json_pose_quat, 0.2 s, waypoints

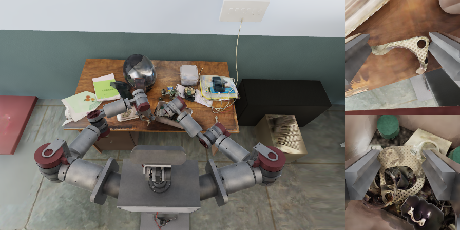R 520 8 46, 49 8 -87, 12 -99 -2, 47. L 461 139 41, 8 -1 -100, -31 -95 -1, 63. Camera -179 -34 1234, 50 -1 -87, 1 -100 2
{"right": {"position": [0.520, 0.008, 0.046], "rotation": [0.027, -0.965, -0.056, -0.256], "gripper": 0.047}, "left": {"position": [0.461, 0.139, 0.041], "rotation": [0.001, -0.987, 0.155, -0.042], "gripper": 0.063}}

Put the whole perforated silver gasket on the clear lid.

{"right": {"position": [0.520, 0.007, 0.046], "rotation": [0.030, -0.966, -0.050, -0.252], "gripper": 0.061}, "left": {"position": [0.492, 0.171, 0.046], "rotation": [0.005, -0.997, 0.034, -0.064], "gripper": 0.052}}
